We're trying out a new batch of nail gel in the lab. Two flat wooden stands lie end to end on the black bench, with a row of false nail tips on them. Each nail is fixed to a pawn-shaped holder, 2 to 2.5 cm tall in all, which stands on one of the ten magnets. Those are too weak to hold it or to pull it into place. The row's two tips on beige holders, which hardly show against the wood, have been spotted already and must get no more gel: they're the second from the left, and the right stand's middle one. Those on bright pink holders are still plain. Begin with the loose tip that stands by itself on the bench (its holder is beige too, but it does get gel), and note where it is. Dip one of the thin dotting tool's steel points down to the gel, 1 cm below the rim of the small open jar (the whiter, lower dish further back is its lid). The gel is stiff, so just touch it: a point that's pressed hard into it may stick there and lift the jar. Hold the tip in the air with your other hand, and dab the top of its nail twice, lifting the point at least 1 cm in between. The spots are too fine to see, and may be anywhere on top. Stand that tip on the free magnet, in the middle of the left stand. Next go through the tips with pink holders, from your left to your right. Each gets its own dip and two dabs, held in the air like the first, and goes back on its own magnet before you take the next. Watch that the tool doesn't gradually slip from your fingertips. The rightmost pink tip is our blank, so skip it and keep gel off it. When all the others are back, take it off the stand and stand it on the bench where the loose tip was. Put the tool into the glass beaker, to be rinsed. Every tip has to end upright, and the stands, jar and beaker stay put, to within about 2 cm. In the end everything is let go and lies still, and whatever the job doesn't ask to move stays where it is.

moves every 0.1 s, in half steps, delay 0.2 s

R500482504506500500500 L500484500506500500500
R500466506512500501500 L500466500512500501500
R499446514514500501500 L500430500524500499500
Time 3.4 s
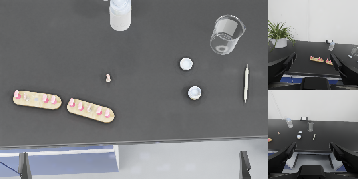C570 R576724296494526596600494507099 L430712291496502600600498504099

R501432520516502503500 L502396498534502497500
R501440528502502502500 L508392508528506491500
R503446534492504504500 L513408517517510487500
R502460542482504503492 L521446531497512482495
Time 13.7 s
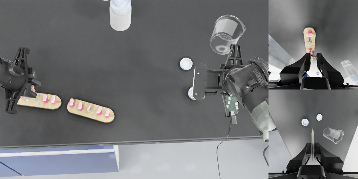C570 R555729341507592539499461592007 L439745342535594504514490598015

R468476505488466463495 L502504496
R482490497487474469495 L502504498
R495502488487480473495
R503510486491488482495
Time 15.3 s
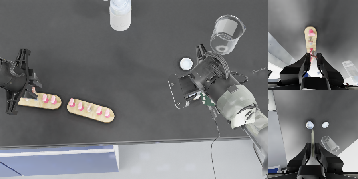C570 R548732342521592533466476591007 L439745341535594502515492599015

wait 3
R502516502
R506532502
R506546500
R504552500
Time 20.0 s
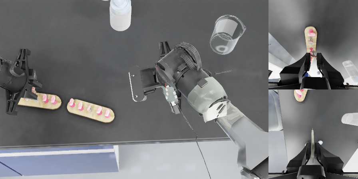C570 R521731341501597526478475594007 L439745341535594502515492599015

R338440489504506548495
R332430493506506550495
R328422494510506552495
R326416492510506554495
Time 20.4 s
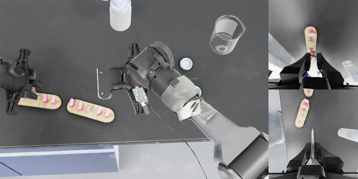C570 R499733339487597523488476596007 L439745341535594502515492599015

R332410489510506554495
R340402487510504556495
R375434482504504544495
R407464478499504532495
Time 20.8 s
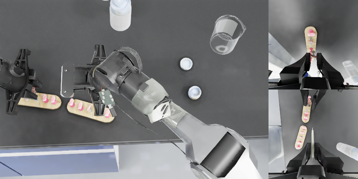C570 R472734339470592525497473596007 L439745341535594502515492599015

R439466481499502524495
R452452488505500524495
R458420492509498526495
R460402494511498528495
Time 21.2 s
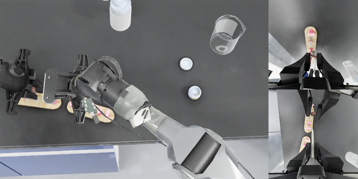C570 R462744337467592521501478597007 L439745341535594502515492599015

R464400492509498526495
R466400493509498526495
R466400493509498526495
R466400493509498524495
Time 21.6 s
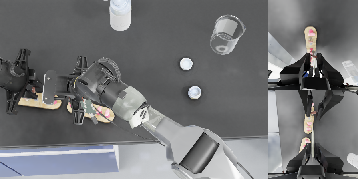C570 R461745337466592522502477597007 L439745341535594502515492599015

R472408493509498522495
R480426495509498516495
R488454497506500510495
R496482500
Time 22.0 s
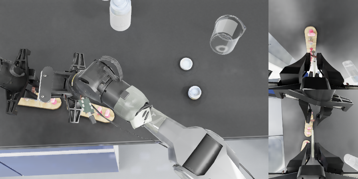C570 R458737337460588524503476597007 L439745341535594502515492599015

hold
hold
hold
hold
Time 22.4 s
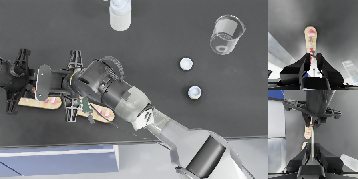C570 R457733336457587525503474596007 L439745341535594502515492599015

R490506504
R480512505
R476516503
R478524499
R488522497
R496516498
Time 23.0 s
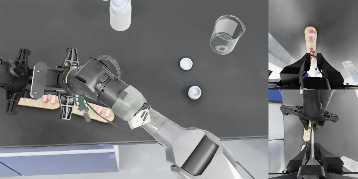C570 R454733338455585526505474596007 L439745341535594502515492599015

R500510496
R504506500
R504504500
R504506500
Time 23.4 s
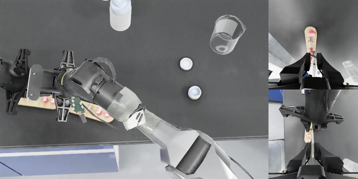C570 R452735337455586525505475597007 L439745341535594502515492599015

R504506500
R504504500
hold
hold
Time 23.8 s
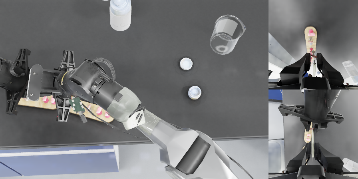C570 R452735337456586525504474597007 L439745341535594502515492599015

R502512498498498498495
R504522498496500496495
R504522498
R504518498
R504512498
R502508498
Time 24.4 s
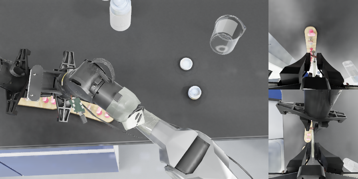C570 R452736337457587524504475597007 L439745341535594502515492599015

R502508498
R502508498
R502508498
R502506500
R502504500
R502504500 L500496502
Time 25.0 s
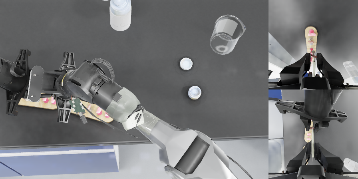C570 R452737337457587524504475597007 L439746340535594502515493599015

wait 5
R502478500502500502495
R502452500506500506495
R502440498506500508495
R500430500508500510495
R498440502508500510495
R498456504506500508495
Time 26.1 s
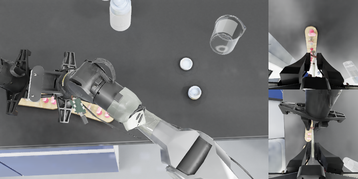C570 R453734336457587524504475597007 L439746340535593502515493599015

R496494504502500502495
R496522506500500498495
R496536506498500496495
R496540506496500496495
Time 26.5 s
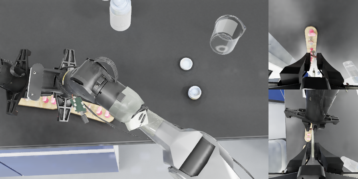C570 R453732336456586525504474596007 L439746341535594502515493599015

R496522506
R494500506
R494488506
R494480506504500504495
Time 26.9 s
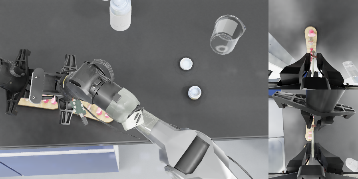C570 R454740336460589522503477597007 L439746341535594502515492599015

R494476506504500504495
R494478506504500506495
R498468504504500506495 L498512496496500500500
R502458502504500506495 L496524492494500502500
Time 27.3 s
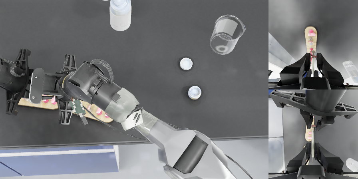C570 R453740336460589522503477597007 L439746341535594502515492599015

R510444502504500504495 L496542490494498502500
R520438503504500500495 L497560488492498502500
R554442506504496492495 L496564490492500502500
R590460508505494482495 L496556494
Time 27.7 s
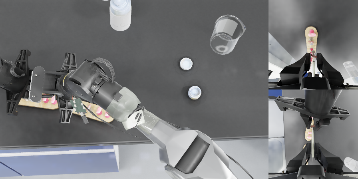C570 R454738336460589523503477597007 L439746340535594502515493599015

R624480511505492472495 L498538496
R639496516507492468495 L498526496
R643502516507492468495 L498520494
R643504516507490468495 L498518494
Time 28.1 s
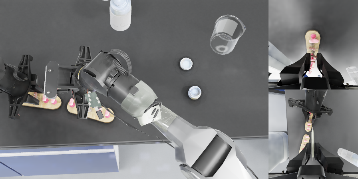C570 R468729336467592522498476597007 L439753340535594500514495599015

R646506514507490468495 L498518494
R648510512507490466495 L498518494
R648514510506490464495 L498516494
R648518510506490462495 L498510496
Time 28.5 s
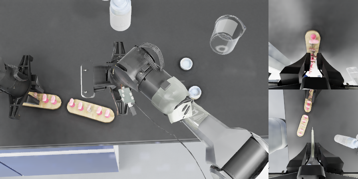C570 R488727338479595524491474596007 L439753340535594500514495599015

R650518511506490462495 L498504498
R654518509506488462495
R654516509506488460495
R654516507504490458495
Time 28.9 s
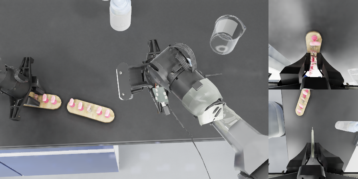C570 R514726339494596528481471594007 L439755339535594499515496599015

R642518506504490460495
R632520506502492464495
R600544504497492468495
R576566505493494472495
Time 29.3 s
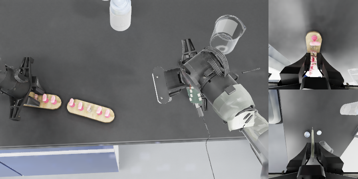C570 R537724340507594534473469591007 L439755339535594499515496599015

R546580502491494478495
R530580501489496481495
R522566501489496483495
R520552499489498485495
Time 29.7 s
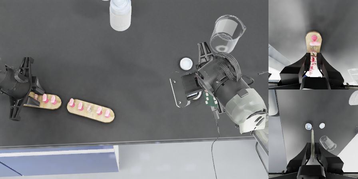C570 R546728341513593535469470590007 L439755339535594499515496599015

R520540497491498486495
R520538497491500486495
R520538497491500486495
R520538495491500486495
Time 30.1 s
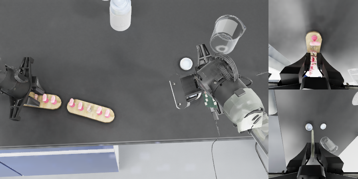C570 R546731341513593535468471590007 L439755339535594499515496599015

R516530495490500490495
R510518496494500494495
R506508496
R504502496
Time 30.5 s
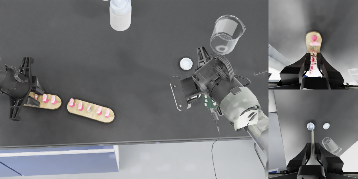C570 R548735341517593532466475591007 L439755339535594499515496599015

R504502496
hold
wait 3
R500508502 L502502500500500500520
R502518502 L500502500500500500520
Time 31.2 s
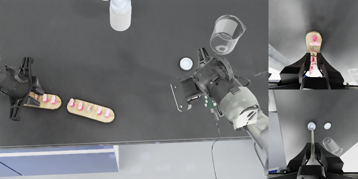C570 R548735341518593532465476591007 L439755339535594499515496599015

R502524502 L500480500500500500512
R498524504 L500456504
R496516506 L494440504504500500500
R496508508 L488426505510500500500
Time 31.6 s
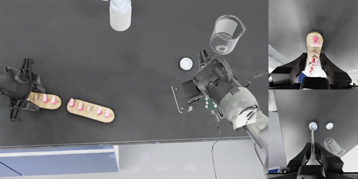C570 R549738340519593530466477591007 L439755338535594498515497599034

R496502506 L455438512514500507500
R496500506 L423456517514500511500
R496500506 L419480516514500511500
R494500506 L431494513512502511500
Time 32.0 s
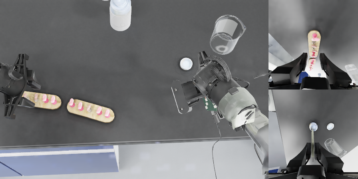C570 R549739340519593530466477591007 L435748339534594500514494599034

R496500504 L461508512510502506500
R496500504 L483520511508502504500
L494516508504502502500
L498508506
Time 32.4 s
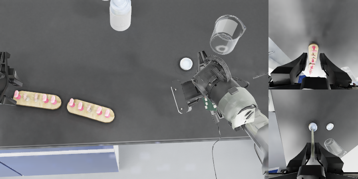C570 R549739341519593531466477591007 L425749340530595505514490599034

L500498506
L500494508
L500494506
L500494506
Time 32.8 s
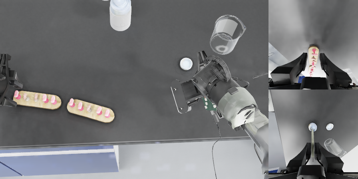C570 R549739341519593531466477591007 L425751340530595505515490598034

L500494506
L500496506
L500496504
L500496504
L500496504
L500496502
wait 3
R500508498 L500508500
R500516496 L500516500
R502516496 L500516500
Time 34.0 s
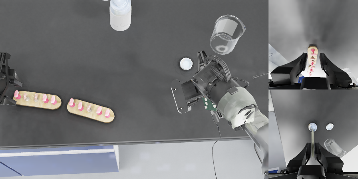C570 R549739341519593531466476591007 L424751341530595506515489598034

R502516492 L502516498
R502512492 L502514496
R504508492 L504512494
R502492492 L504512494498500500476
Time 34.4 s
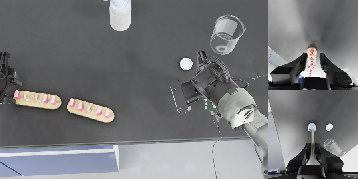C570 R549740342518593532466475591007 L424751342529595507515488598034

R502474492 L504510494498500500476
R500450494 L502508496498500500487
R496426496 L502506496498500500493
R464430492494504510495 L502492496498500500493
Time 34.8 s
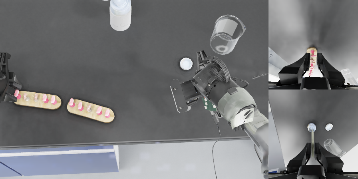C570 R549740342518593533466475591007 L424752342529595507515488598018

R436442487491506520495 L502476496498500500493
R399454482489510532495 L504452496
R373464478486510537495 L504428496
R359470476486514543495 L522426497
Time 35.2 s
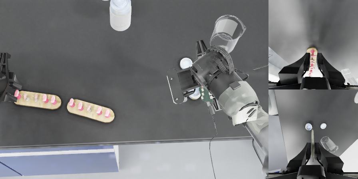C570 R546730342516594531469475592007 L424752342529595507515489598018

R355472474486516547495 L540438494
R353476474486516547495 L577460487
R351478475486514545495 L603474484
R347478477488514546495 L605486483
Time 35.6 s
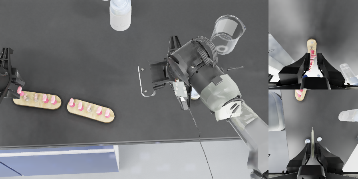C570 R522725341496597525482475595007 L430743341530595505515490598018

R343476477488514546495 L593490488
R341476479488514546495 L558496497
R337472479488512546495 L532500501506496500490
R341470481490512546495 L510498504506496500490
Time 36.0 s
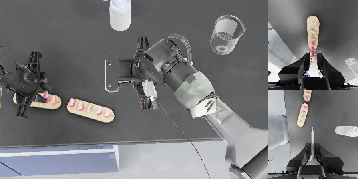C570 R499725339480596521494478597007 L447743337530595504516491598018

R345466479492512548495 L500492506
R375484477492510538495 L498486506
R403502474491508530495 L498486506
R437504481493506524495 L498486506
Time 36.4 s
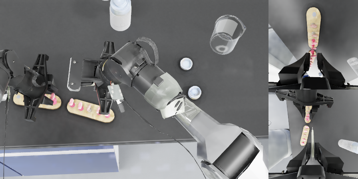C570 R476727336466592517504483598007 L449745337529596504516491598018

R456496490497504520495 L500486506
R468476495499502520495 L500488506
R474464493499502518495 L500492504
R478460491499500518495 L500496504
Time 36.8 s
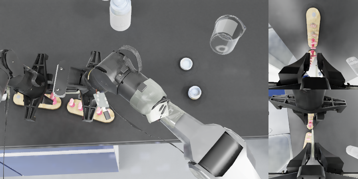C570 R469734335463592515507486599007 L449744337529596505515490598018

R480458491499500516495 L500496504
R480456491501500516495
R480456491501502516495
R482460493501502514495
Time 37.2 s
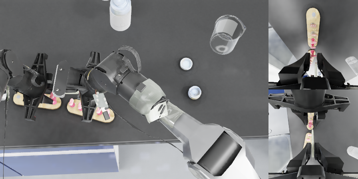C570 R468735335462591515507487599007 L449743337529595506515489598017

R488468495502500510495
R494480496500500506495
R496490498
R498496500
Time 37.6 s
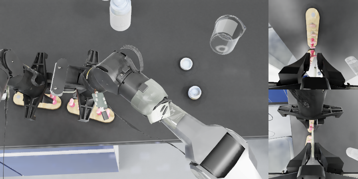C570 R466731334458589515508487599007 L449743338529595506515489598017

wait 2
R496510502
R492522502
R492524500500500498495
R496530498
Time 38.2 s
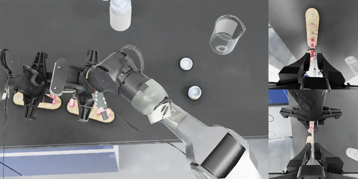C570 R466730334456589515509487599007 L449743338529595506515489598017

R500528498496500496495
R502524500
R504520502
R504518502
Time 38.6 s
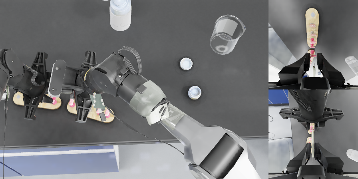C570 R464731333456588516508487599007 L449743338529595506515489598017

R504518502
R504514502
R504510502
R502506500
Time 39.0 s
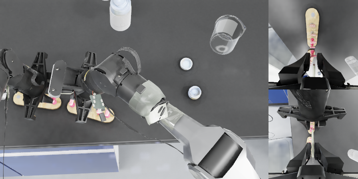C570 R464733333456589515508487599007 L449743338529595506515489598017

hold
hold
hold
hold
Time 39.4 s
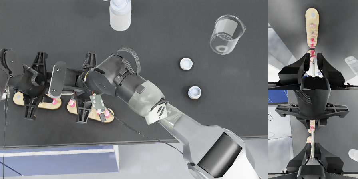C570 R465734333457589515508488599007 L449743338529595506515489598017

R502512502498500498495
R504524504496500496495
R504522504
R502512502
R502506502
R502506502
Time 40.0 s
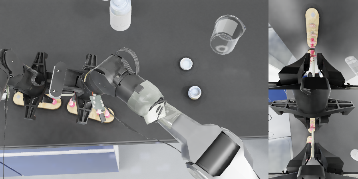C570 R465736333458590514509489599007 L449743338529595506515489598017

R502506502
R502506502
R502478500502500502495
R504452498506500504495
R504440498508500506495
R504430498510500508495
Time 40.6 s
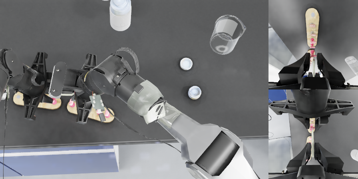C570 R465736334458590514509489599007 L449743338529595506515489598017

R502442498508500508495
R502460500506500504495
R502498500500500498495
R502528502496500494495
